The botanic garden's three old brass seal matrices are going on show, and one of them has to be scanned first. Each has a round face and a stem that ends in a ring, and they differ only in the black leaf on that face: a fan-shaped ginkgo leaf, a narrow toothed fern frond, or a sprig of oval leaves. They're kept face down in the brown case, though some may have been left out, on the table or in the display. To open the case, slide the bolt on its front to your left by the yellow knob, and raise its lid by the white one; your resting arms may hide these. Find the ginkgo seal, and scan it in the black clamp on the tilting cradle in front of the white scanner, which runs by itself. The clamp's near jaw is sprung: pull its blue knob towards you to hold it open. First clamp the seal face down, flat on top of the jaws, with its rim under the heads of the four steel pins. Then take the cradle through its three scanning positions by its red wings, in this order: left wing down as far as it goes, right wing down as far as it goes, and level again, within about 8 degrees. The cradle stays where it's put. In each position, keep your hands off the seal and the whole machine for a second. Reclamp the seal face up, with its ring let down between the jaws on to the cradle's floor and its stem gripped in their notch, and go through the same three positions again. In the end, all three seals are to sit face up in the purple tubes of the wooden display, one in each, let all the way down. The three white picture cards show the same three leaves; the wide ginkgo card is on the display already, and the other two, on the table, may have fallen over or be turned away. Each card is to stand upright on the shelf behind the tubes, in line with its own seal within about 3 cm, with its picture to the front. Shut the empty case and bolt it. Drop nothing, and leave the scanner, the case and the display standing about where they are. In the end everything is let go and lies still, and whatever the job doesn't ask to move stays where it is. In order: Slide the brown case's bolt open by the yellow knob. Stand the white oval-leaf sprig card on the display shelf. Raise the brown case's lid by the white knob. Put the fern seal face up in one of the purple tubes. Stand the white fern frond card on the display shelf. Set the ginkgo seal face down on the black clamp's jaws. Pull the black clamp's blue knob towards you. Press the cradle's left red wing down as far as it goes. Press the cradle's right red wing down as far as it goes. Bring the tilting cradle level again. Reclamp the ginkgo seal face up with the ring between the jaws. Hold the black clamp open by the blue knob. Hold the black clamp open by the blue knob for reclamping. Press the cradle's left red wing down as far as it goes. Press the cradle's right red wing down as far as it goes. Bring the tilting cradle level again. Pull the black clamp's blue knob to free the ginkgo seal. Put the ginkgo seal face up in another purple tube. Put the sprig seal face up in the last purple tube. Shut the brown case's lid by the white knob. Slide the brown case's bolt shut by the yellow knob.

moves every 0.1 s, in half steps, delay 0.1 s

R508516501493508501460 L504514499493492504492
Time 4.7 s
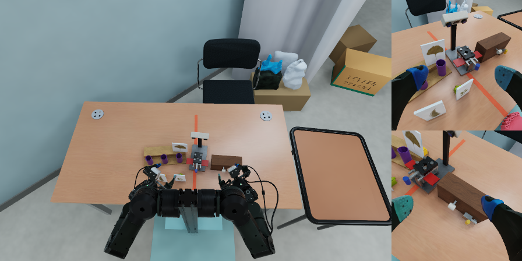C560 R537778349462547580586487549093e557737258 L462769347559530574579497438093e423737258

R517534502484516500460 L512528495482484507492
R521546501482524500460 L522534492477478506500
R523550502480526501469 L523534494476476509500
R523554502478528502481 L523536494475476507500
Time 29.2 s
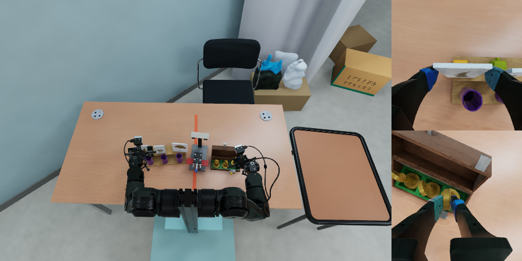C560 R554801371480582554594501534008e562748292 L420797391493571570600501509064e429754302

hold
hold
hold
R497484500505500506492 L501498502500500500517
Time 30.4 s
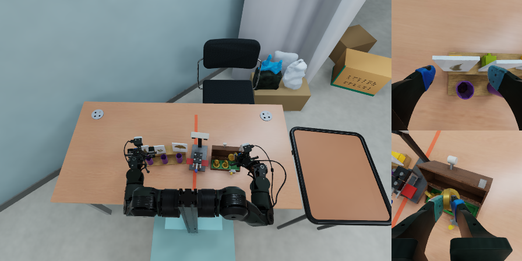C560 R550783372459562567591523534008e564746285 L423791386497572569600497508069e428754298

R487446500517498524492e516482484 L544460482492502471500
R482452497517498524492 L548470489489502468500
R476456496516500526492 L551468492491502466500
R473458499517500527492 L552468494491500464500
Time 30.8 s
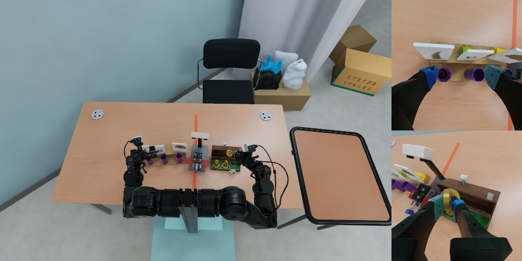C560 R547772372450544574586535537008e565744282 L433783381516576562596474507064e428755297

R466460499518498529492 L551470492489500465500
R463468499517498530492e494502489 L551470492489502465500
R462470498517500530492e492504491 L552468494491502464500
R454478494516498529492 L552470494489500465500
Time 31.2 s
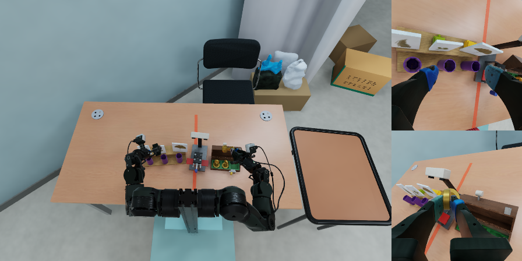C560 R542766372444527578579545541008e563745280 L443778380534575556588453509064e430755299

R451480494517498530492 L553470492489500465500e495496509
R447484495517498530492 L553470492489502465500e488494505
R447488495516498529492e476516499 L548474489489504468500
R442494496517498530492e477516501 L549474491488502466500
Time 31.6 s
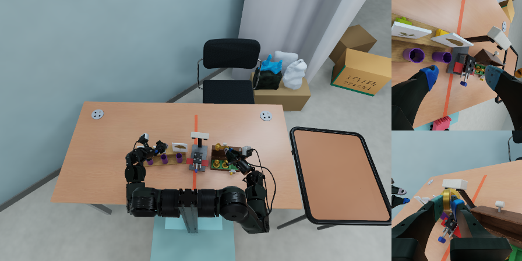C560 R533762372441507580570553547008e558749278 L454772378554568550573433513064e431755301

R439498495517498530492 L552474491486502465500
R437500495515498531492 L552472491488502463500e504500505
R439492498517498533492 L551472492489500465500e506502501
R439492498518498532492e502504524 L550478488486502467500
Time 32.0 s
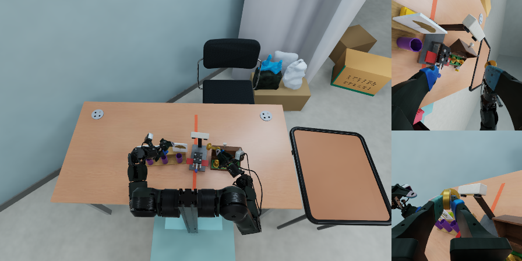C560 R522762371442487580559560553008e552752279 L465766376571555544553417518064e434756303

R441496497514496527492 L548476489488502466500
R461500496508496516492 L532484495492502478500
R469496497507498515492 L523486497494500484500
R469494500508498516492e500504526 L526484497493500482500
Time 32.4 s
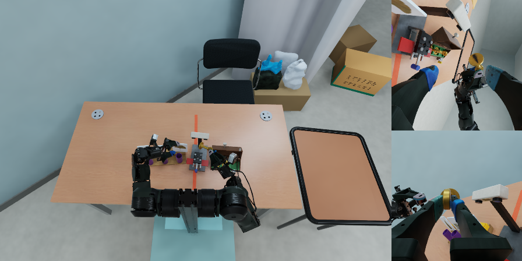C560 R513762371445472578551563559008e552753283 L474763374581544539538410523064e437757303

R465496498508496516492e500504528 L527484496493502479500
R470498498507496512492 L522488495494502484500
R484498500505498506492 L512494498497500490500
R486496499504498507492 L509494498498500491500e518504500
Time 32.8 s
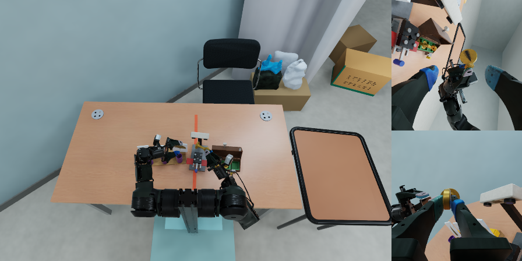C560 R509762370447464577546564562008e552754286 L479760373586536537528408526064e440758303

R484492500505498509492e507498521 L510494497495500491500
R479494499506498511492e507498525 L513492497495500491500
R482498500505498506492 L512492498497500490500
R483500498504498507492 L512490498497500490500
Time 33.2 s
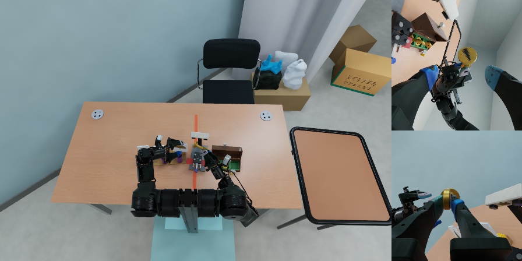C560 R506761370449459576542564564008e552754289 L481759373588532536522407528064e443758303

R487498500502498506492 L509494498496500493500
R490494500502498506492e507498518 L504498499
R493494501e510496515
R494498499
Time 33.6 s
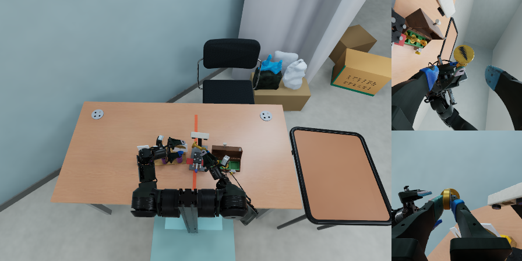C560 R504761370451456575541565564008e552754291 L482758372589529536519406529064e444759303

hold
hold
hold
hold
hold
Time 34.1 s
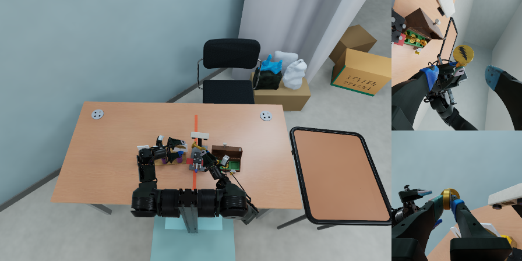C560 R504761370450456575540565565008e552754291 L482758372589529535519406530064e445759303

hold
hold
L516500507501500502500
L533500512503502503500
L541502515
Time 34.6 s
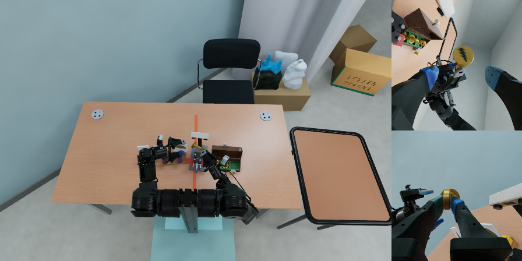C560 R504761370450456575540565565008e552754292 L485758374589529535519406529064e446759304

L535504515
L529506513
L523504509
L515502506
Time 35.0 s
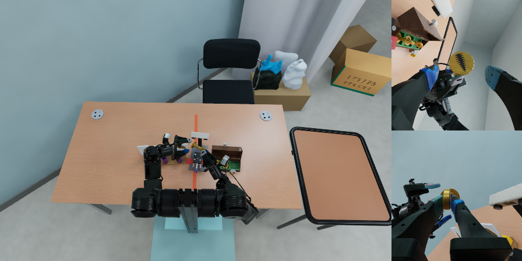C560 R504761370450456575540565565008e552754292 L491759376589529535519406530064e449759306

L512502505
L514504507
L516504507
L515504506
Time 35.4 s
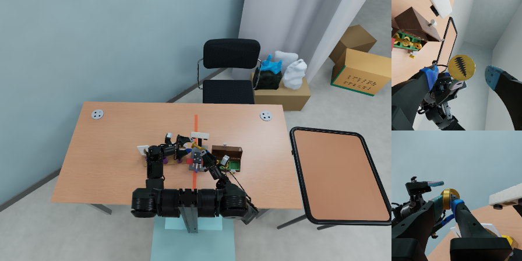C560 R504761370450456575540565565008e552754292 L493760377589529535519406530064e450758306

L514504507
L509502505
L505500503503502503460
L501500502503502503460
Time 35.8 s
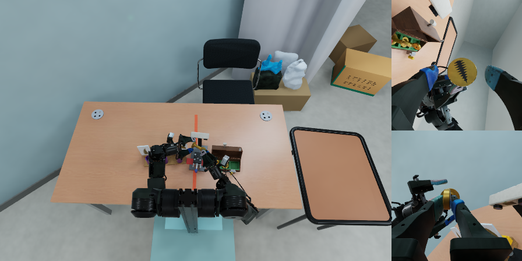C560 R504761370450456575540565565008e552754292 L495760377589529535519406530057e452758307

L501500502501500502460
L500500503501500502461
L498500501501500502461
L498500501501500502461
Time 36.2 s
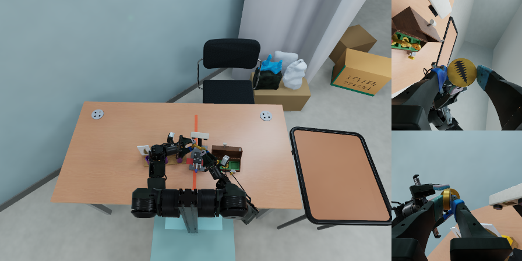C560 R504761370450456575540565565008e552754292 L496760378589530534520406529040e452758307

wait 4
R500500500500498500520
R500500500500498500520
R498502501499500498515
R500504500 L502496499
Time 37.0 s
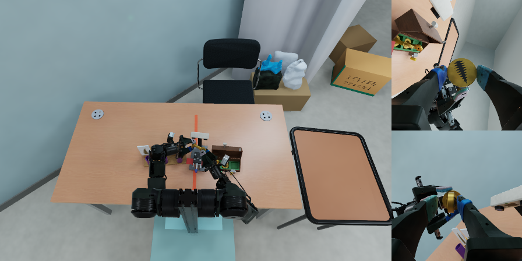C560 R504760370450455574539565566027e552754292 L495761378588531535521407529040e452758308

L502496499
hold
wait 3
R509510485
R520518471
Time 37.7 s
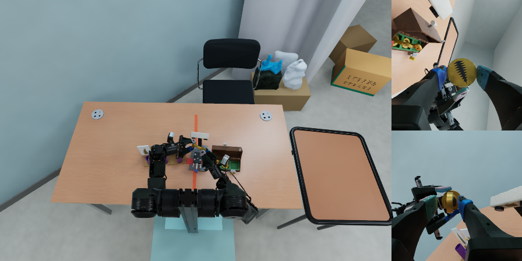C560 R504760370450455574540564566027e554753291 L496761378589530535520407529040e451758308

R532534463495498491505 L482506500508500509490
R543544464491496479505e551470492 L463512499514502520490
R543542480487496472500e561460505 L446522500520500530490
R532536495485494466500 L439524501522500533490
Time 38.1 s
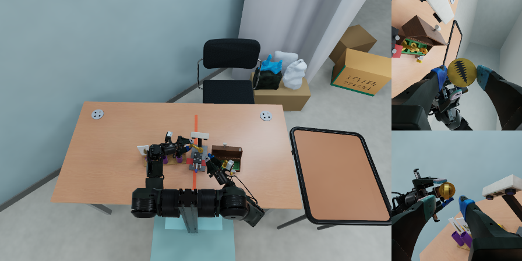C560 R511767364445463575544564563031e559750289 L491761378586535536529407522040e448758307

R524524504488492466500 L436524498521502535490
R525522505489492465500 L435524499521502535490
R528524506488494463500 L436524501522500533490
R528524506488494466500 L436526501522500533490
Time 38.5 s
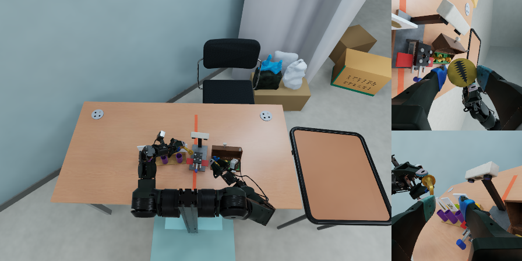C560 R517774363435487575557557559031e568743290 L479765378577548542550414507040e440757305

R528524506488492466500e531462516 L433526501522500533490e453490477
R528524506488492466500e530462517 L433524501522498533490e451488475
R528524506486492465500 L435524499521500535490
R526524507488494466500 L438524497521502535490
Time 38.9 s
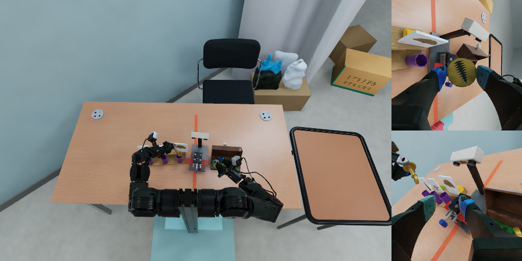C560 R524781364431515571568546557031e574735292 L464770378563559551571430492040e431755300

R528522506489494465500 L433524501522500533490
R528524506488494466500 L432524502522498533490
R529524507488494466500 L432522502521498535490
R528524508488494466500 L435520499522500533490
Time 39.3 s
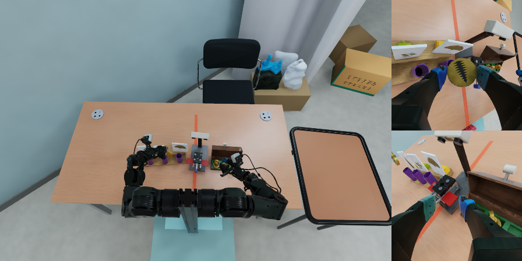C560 R530786364434536566575535556031e577731293 L453774379550563559584448483040e426754296

R529522507488492466500 L433520501522500533490
R529522507488492466500 L432522499521500535490
R530522509489494465500 L432522499522500533490
R528522508489494468500 L435522499521500532490
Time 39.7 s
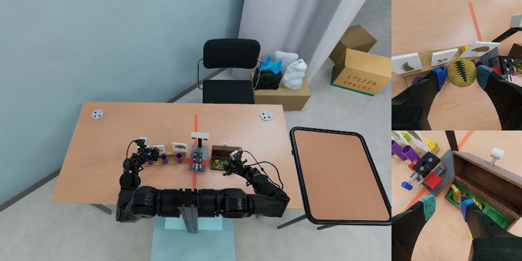C560 R536792365443559558579521557031e578728295 L440778379536563569593473476040e422751291

R516512507493496479500 L458516496511500520490
R514508507494496484500 L466516497508500516490
R514514504493496482500 L464516501512500518490
R514512507496498483500 L463520499511500517490
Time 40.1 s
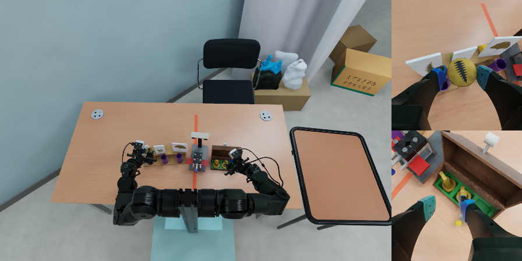C560 R541796365453572551580510559031e578728297 L431781380526559576596492473040e421750287

R509510505497498487500 L469518497507500515490
R503506503498498494500 L477510498505500509490
R502504506498498494500 L489510499
R505506506498498491500 L492514499
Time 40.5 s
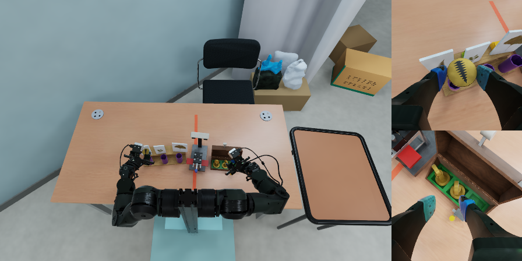C560 R543797365458576549580506560031e578728298 L428783379523558578596498473040e420750286

R505506506498498491500 L492518499501500504490
R505508503496498493500 L493518498
R505508503496498493500 L496516498
R504506505498498491500 L497514500503500503490
